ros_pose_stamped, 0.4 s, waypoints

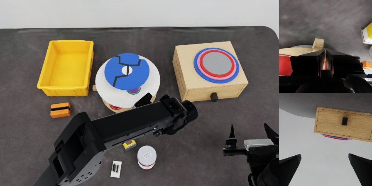R 244 -323 129, 97 -8 -24, 4 99 -16, 88. L 326 -5 39, 49 43 -76, -69 73 -3, 0. Camera 6 -3 734, 51 0 -86, -1 -100 -1
right_pose: {position: {x: 0.2438, y: -0.3227, z: 0.1294}, orientation: {x: -0.033, y: 0.786, z: -0.076, w: 0.612}}
right_gripper: {position: 0.0878}
left_pose: {position: {x: 0.3255, y: -0.0045, z: 0.0392}, orientation: {x: -0.352, y: 0.870, z: 0.115, w: 0.327}}
left_gripper: {position: 0.0000}

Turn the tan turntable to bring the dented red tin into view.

right_pose: {position: {x: 0.2438, y: -0.3228, z: 0.1294}, orientation: {x: -0.032, y: 0.786, z: -0.076, w: 0.612}}
left_pose: {position: {x: 0.3210, y: -0.0033, z: 0.0352}, orientation: {x: -0.357, y: 0.868, z: 0.130, w: 0.319}}
